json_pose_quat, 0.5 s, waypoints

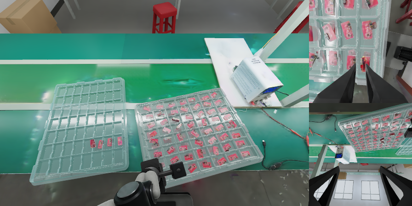R 280 -248 354, 58 -2 -81, 1 100 -2, 89. L 336 43 51, 12 -28 -95, -97 -23 -5, 20. Camera 333 64 615, 49 -1 -87, 0 -100 1
{"right": {"position": [0.280, -0.248, 0.354], "rotation": [0.305, 0.000, 0.952, -0.013], "gripper": 0.089}, "left": {"position": [0.336, 0.043, 0.051], "rotation": [0.074, 0.772, -0.616, 0.137], "gripper": 0.020}}

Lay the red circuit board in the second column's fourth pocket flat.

{"left": {"position": [0.456, 0.016, 0.069], "rotation": [0.010, 0.729, -0.657, 0.191], "gripper": 0.021}}
